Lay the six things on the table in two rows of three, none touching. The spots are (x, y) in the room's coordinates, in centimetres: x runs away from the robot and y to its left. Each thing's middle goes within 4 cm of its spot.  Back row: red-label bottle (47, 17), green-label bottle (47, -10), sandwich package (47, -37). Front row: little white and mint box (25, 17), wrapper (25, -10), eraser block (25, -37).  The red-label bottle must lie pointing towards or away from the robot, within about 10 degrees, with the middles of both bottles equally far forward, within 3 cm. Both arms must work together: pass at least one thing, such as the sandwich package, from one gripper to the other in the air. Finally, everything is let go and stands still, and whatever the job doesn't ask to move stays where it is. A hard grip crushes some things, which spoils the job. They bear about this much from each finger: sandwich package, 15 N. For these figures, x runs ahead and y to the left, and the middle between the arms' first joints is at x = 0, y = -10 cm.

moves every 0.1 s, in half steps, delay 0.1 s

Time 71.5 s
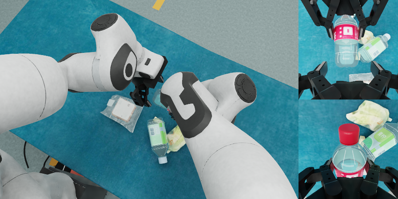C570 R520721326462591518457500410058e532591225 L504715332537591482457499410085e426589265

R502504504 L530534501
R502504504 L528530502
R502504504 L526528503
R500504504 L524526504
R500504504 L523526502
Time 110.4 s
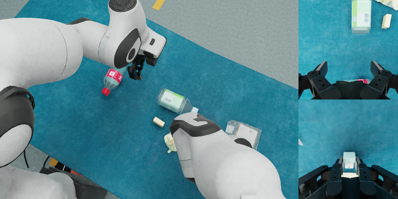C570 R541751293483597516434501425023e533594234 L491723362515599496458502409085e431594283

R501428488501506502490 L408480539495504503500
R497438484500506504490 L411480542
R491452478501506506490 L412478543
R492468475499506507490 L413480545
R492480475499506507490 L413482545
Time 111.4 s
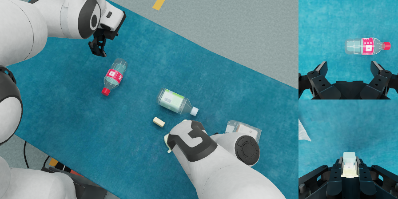C570 R541743292482597516432500427023e532591223 L460718382515599497459503409085e424595286

R499496498 L415496553494504501500
L415496553495504503500
L418494551493504504500
R499504503 L438496537493506504500
R499504503 L445496534493506504500
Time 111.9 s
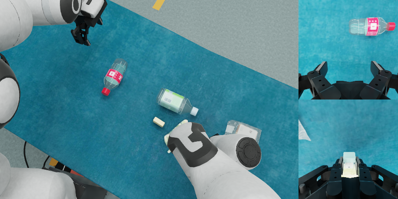C570 R541742291482597516432500427023e532590221 L446717392515599497459503409085e421597291

R499504503 L450498529493506504500
R499504503 L451498527493506504500
R499504503 L452498524493506504500
R499504503 L462498514494506505500
R499504503 L465498511494506505500
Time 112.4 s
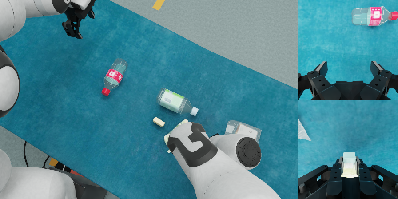C570 R541742291482597516432500427023e532590221 L439716397516599497459504409085e419598294

R499504503 L470498508494506505500
R499504503 L468498507494506505500
R500502504 L466498508494504505500
R500502504 L463498507494504505500
R501500506 L463498507494506505500
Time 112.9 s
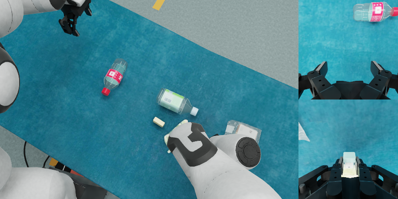C570 R540742291482597516432499427023e532590221 L437716399516599497459504409085e419599296

L469498504494506505500
L474500502494506505500
L479500499494506505500
L482500495494506505500
L482498495494506505500
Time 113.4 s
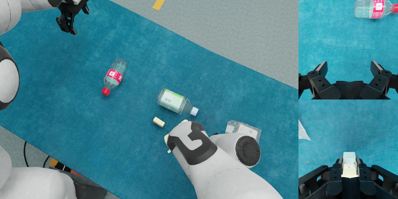C570 R540742292482597516432499427023e532590222 L435716401516599497459504409085e418600297

L482498495494506505500
L485498496494504505500
L488500499
L496500500
hold
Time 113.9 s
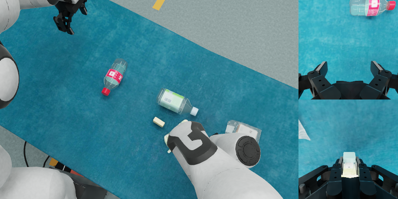C570 R540742292482597516432499427023e532590222 L433716400513599493457500410085e418600297

hold
hold
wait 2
R489484501500486500490
R475468503500472500490
R447460510500466500490
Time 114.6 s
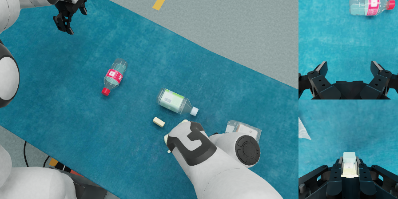C570 R540742292483597515436500423023e531590221 L433716400513599493456500410085e418600297

R423456516502464504490
R408456517502466504490
R397466517500470504490
R395474518500472504490
R399480516497476504490
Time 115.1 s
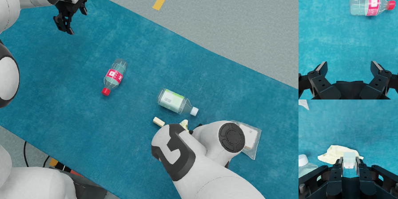C570 R524736297480597512454502411023e528590217 L433716400513599493457500410085e418600297

R400486518497476504490
R401490520497476504490
R403496521496476504490
R402500522495474503490
R402504522495474503490
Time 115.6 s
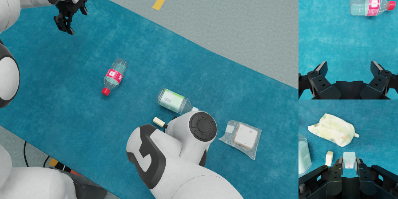C570 R508734301479597510467503406023e526590219 L433716400513599493457499410085e418600297

R402504524495474503490
R401504525495472503490
R401504525495472503490
R402504524493472504490
R402504524493472504490
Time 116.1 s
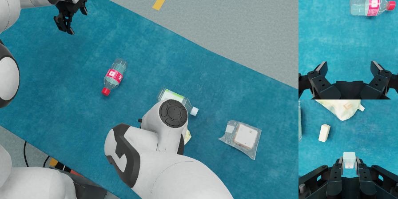C570 R490734305478597507483503401023e523592225 L433716400513599493457499410085e418600297

R401504525493472504490
R403504525495472503490
R401504526494472501490
R401506526494474501490
R403506525494476501490
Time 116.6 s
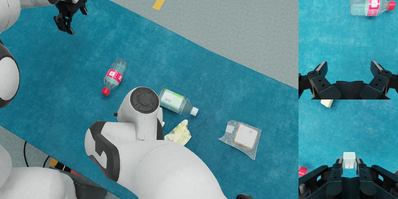C570 R473735309477597502501503400023e521595233 L433716400513599493457500410085e418600297

R403508525494476501490
R404510527494476501490
R404512527494476501490
R407520528494472501490
R407530528494466501490
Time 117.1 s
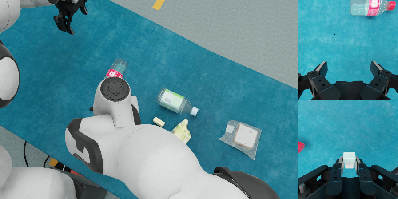C570 R453736314477597498518503402023e516600243 L433716400513599493457500410085e418600297

R411536528494464501490
R429550524493460499490
R446562522494456501490
R470562517494466501490
R487556513496476500490
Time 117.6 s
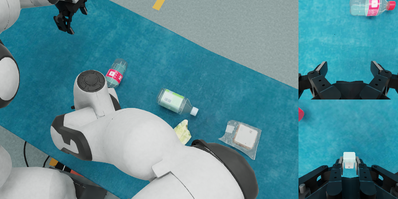C570 R442744316478597493536501407023e512607251 L433716400513599493457500410085e418600297

R496544511496486500490
R499534512498490501490
R502520513500492500490
R502514513500492500490
R502506513503494501490
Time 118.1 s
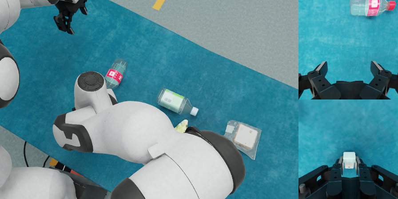C570 R442751316478597490539499408023e511612257 L433716400513599493457500410085e418600297

R502502513503494501490
R502500513503494501490
R504500512503494501490
R504500512503494501531
R504500512503494501531
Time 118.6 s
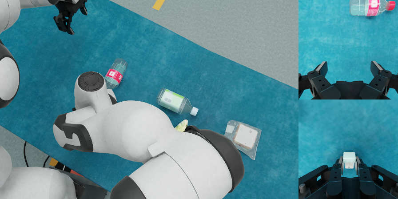C570 R442752317478597490540499408028e510613258 L433716400513599493457499410085e418600297

R503500510500494500531
R501500506500496500521
R502490504500498500512
R504480500
R515440499499496498500
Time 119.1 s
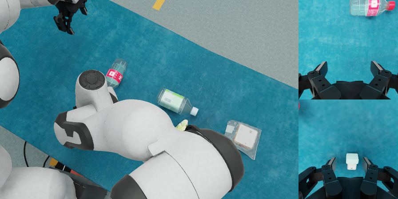C570 R442752318478597491541501409054e511612257 L433716400513599493457500410085e418600297

R526400498500494496500
R563380491502490490500
R594374483503488487500
R618400473503490487500
R631432462503492487500
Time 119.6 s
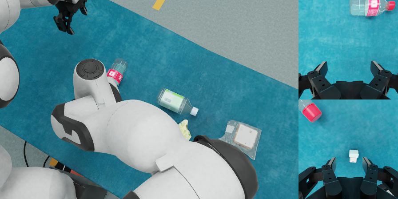C570 R450735322482598493547503412054e515605249 L433716400513599493457500410085e418600297

R627458455501492488500
R624476452500494491500
R620484454500494491500
R616486456498494492500
R616486459501494493532
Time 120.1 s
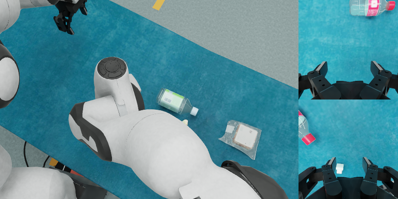C570 R468732319486599494551502414054e520598241 L433716400513599493457500410085e418600297

R616486459501494493532
R611486459501496493528
R612488460501496493519
R612488460504496494510
R610490461504494494500
